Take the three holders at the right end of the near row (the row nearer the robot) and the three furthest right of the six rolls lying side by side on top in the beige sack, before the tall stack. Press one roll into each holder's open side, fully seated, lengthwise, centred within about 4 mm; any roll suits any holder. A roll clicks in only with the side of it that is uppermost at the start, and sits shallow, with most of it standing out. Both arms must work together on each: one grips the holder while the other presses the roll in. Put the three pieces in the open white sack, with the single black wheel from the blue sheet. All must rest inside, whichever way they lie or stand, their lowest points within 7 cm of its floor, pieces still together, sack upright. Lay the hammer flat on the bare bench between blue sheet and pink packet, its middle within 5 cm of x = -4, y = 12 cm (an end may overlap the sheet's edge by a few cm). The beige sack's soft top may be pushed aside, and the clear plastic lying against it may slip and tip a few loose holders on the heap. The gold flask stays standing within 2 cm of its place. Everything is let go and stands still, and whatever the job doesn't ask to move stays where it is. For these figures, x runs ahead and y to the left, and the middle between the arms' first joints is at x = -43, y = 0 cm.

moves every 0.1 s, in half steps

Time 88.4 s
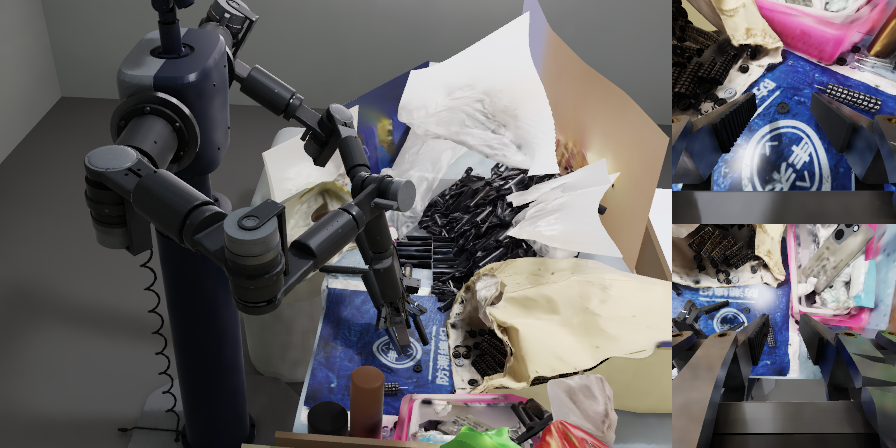C534 R534763545525597497489500401036e470678478 L544805576538561431412499452056e499730712

L512534477500500500483
L505530487500500500487
L502518496500500500492e501490486
L500504498e505488493
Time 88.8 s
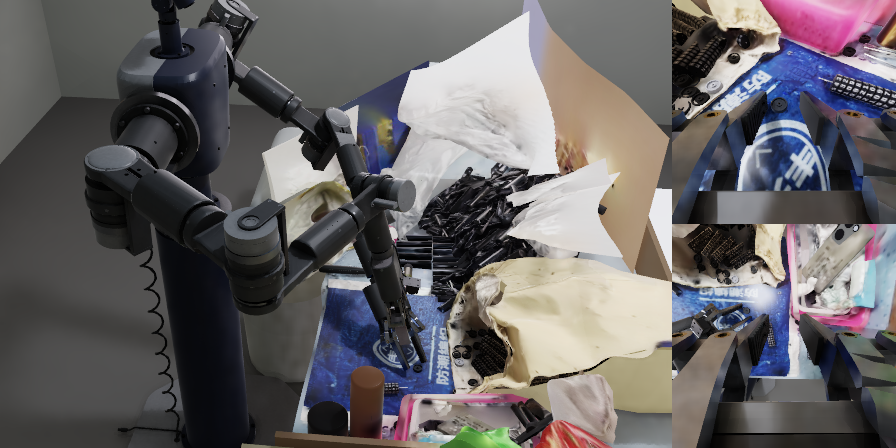C534 R534763545525597497489500401036e470678478 L544812574537562431413499452038e497729707

hold
hold
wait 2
L504504498500500500495
L510510495502500500495
